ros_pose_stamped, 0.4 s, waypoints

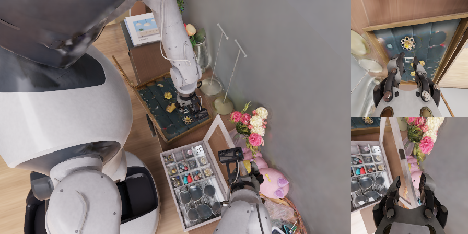R 431 -207 236, 47 60 -64, 87 -23 43, 51. L 360 162 82, 3 -3 -100, -99 -12 -2, 21. Camera 140 -361 978, 16 48 -86, 95 -31 0
right_pose: {position: {x: 0.4315, y: -0.2066, z: 0.2364}, orientation: {x: -0.666, y: -0.615, z: -0.417, w: 0.065}}
right_gripper: {position: 0.0507}
left_pose: {position: {x: 0.3597, y: 0.1619, z: 0.0817}, orientation: {x: 0.749, y: -0.663, z: 0.022, w: 0.003}}
left_gripper: {position: 0.0206}

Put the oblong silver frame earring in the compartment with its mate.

right_pose: {position: {x: 0.4316, y: -0.2068, z: 0.2365}, orientation: {x: -0.666, y: -0.615, z: -0.417, w: 0.065}}
right_gripper: {position: 0.0496}
left_pose: {position: {x: 0.3166, y: 0.0156, z: 0.0836}, orientation: {x: 0.676, y: -0.735, z: 0.050, w: 0.022}}
left_gripper: {position: 0.0000}
